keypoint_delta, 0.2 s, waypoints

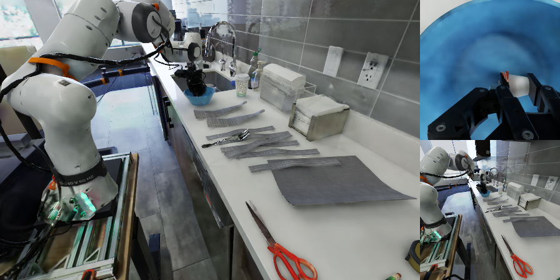R -93 453 1146, 0 100 -1, -75 1 66, 28. Camera 475, -2 55 84, 100 4 0

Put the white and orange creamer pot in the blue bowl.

R501500500508500491488500509
